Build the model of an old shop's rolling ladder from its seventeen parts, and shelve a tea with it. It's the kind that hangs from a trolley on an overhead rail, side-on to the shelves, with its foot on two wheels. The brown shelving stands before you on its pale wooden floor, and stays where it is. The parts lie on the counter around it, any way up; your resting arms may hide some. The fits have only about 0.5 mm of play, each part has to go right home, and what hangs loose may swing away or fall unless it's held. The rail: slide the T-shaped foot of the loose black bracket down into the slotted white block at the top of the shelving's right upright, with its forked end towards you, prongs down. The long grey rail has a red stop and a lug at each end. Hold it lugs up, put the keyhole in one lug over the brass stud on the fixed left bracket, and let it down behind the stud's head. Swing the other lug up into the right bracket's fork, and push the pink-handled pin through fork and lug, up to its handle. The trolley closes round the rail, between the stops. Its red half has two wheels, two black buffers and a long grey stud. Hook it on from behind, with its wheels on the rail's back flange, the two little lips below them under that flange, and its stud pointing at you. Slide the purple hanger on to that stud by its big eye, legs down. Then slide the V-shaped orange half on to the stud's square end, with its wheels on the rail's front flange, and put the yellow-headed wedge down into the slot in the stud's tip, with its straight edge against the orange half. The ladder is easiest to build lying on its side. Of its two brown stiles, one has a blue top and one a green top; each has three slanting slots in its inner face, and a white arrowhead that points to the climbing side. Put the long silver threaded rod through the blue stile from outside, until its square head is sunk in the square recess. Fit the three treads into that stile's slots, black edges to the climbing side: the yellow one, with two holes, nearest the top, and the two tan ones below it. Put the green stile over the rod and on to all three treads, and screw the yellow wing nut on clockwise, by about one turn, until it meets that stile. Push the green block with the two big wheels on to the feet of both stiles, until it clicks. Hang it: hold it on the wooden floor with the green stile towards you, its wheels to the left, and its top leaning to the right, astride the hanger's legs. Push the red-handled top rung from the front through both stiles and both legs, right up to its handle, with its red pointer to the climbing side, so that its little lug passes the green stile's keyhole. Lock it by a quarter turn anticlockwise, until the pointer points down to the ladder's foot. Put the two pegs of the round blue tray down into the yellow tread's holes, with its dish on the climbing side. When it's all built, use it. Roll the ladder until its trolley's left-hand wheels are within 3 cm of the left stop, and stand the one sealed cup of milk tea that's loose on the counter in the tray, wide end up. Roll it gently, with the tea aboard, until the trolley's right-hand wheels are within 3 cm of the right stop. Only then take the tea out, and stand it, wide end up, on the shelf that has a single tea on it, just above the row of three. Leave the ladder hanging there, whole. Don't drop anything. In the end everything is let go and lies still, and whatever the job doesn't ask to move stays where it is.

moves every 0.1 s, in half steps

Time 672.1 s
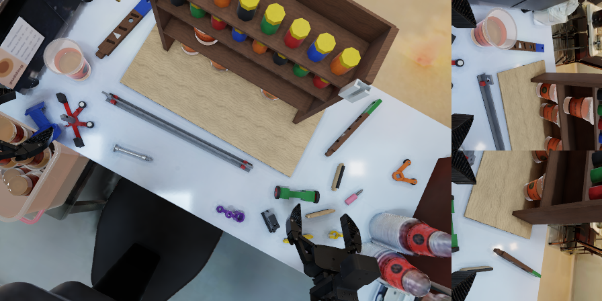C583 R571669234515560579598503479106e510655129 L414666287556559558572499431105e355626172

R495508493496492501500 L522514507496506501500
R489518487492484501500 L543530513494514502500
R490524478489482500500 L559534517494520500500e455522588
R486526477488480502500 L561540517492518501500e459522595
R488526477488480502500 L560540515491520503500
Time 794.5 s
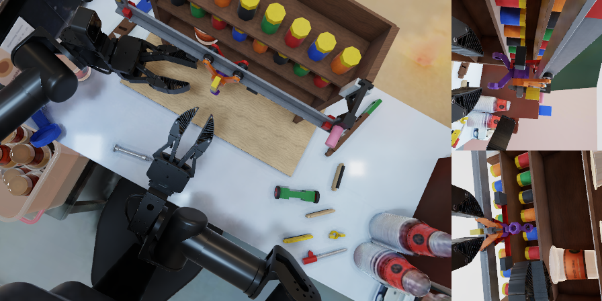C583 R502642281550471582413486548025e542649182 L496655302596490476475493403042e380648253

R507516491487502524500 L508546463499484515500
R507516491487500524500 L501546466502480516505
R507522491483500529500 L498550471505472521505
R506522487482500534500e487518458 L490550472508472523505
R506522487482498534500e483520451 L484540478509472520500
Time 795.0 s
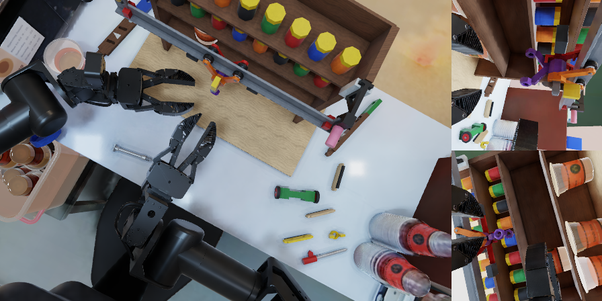C583 R503647279553494584418473550025e540652176 L497666296600506497497494400047e369648243

R508530487478500535500 L477532489511472519500e456492454
R509526488480500534500 L473528495512472521500e461492456
R502524493482500534500 L464518506514470521505
R498524494482500534500e482512472 L461514510515472518505
R494524496484500533500e475516473 L458512513515472518500
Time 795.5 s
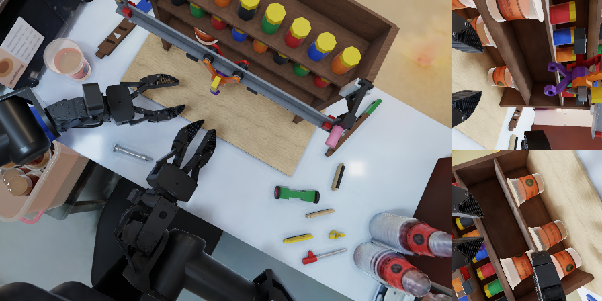C583 R503656276547530583429458556025e538654169 L488673298593524529527510404052e359645233

R492528494482500534500 L457510515514472521500
R490528497482498534500 L454504519514472521500
R492522496485500535500 L453502523513472519500
R492524496485500535500e484508484 L472500512508484510500
R492526496482500534500e484508484 L494498500e500504489
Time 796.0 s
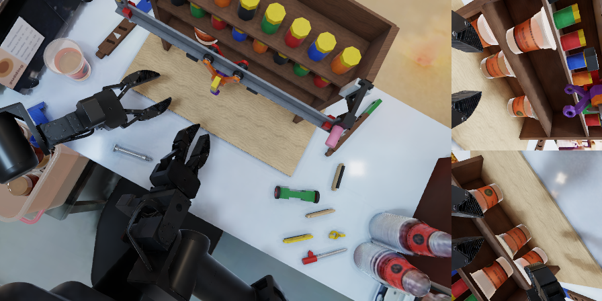C583 R500665275532557576442448563025e535656166 L479674302581533549544523413052e354642229

R492528494482500534500 Le504506492
R492524496484500533500
R492526494485502535500
R494526494485502535500
R495528491484502533500
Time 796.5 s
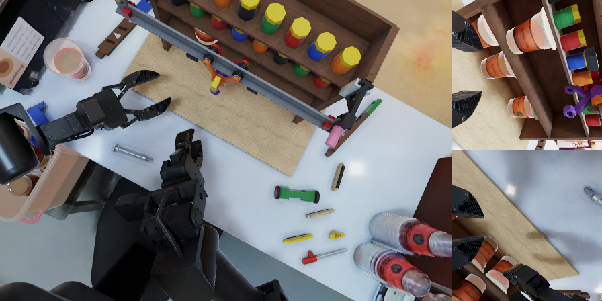C583 R495673273509575565460443571025e535656164 L478674302580533550544523413052e354643228

R497528492484502533500
R495530491484502533500
R497530491484502533500
R494530489484502533500
R497530491484504533500
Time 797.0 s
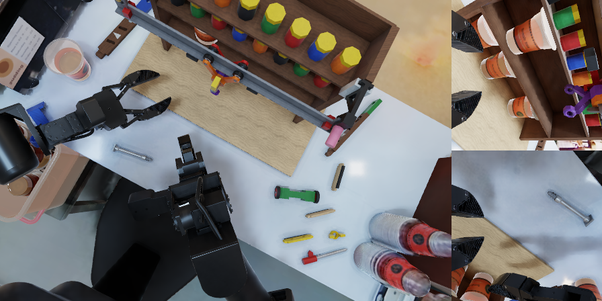C583 R491680270482583553477444580025e536655161 L478674302580533550544523413052e354643228

R490532491484504533500
R488532491484506533500
R484532491484504533500
R482530491484504533500
R482530491482504534500
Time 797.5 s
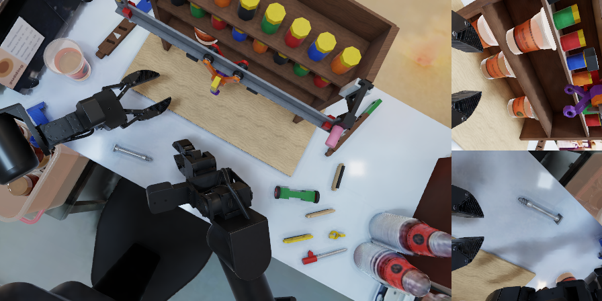C583 R485688266457580541496453588025e535656158 L478674302580533550544523413052e354643228

R482530491483506536500
R482528491485506535500
R481530488485506535500
R480528490485506535500
R480528490482506534500
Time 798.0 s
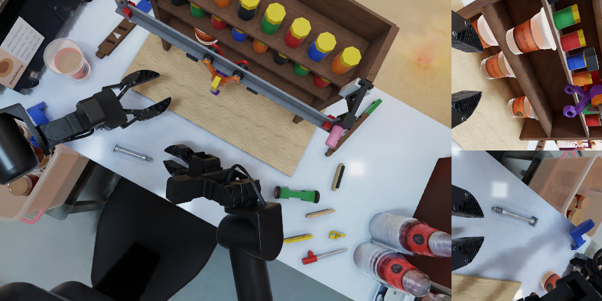C583 R479694264436569533511465593025e531657156 L478674302580533550544523413052e354643228

R476526492484506533500
R472526493485506535500
R470528494483508536500
R469526496485508535500
R467524497485508535500e486504507
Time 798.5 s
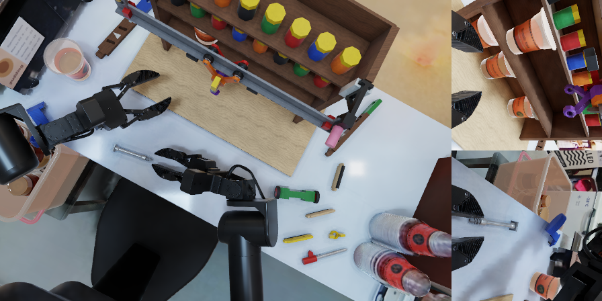C583 R470700262416546529525486596025e524660157 L478674302580533550544523413052e354643228

R467526497485508535500e489504510
R467526497484508533500
R468522501485508531500
R479514501492506520500
R484512503496502508500e509498507
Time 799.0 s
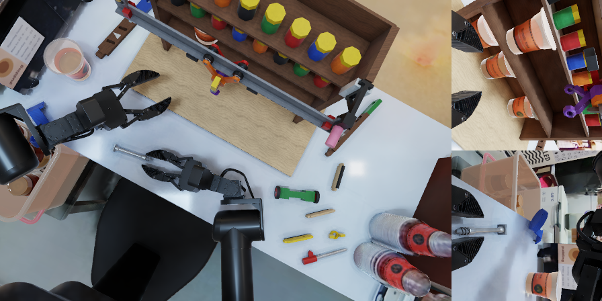C583 R463704261409528530532502595025e520661159 L478674302580533550544523413052e354643228

R483508506e516496509
R484510503498500501500
R486506503
R487504505
R488504502e514496510
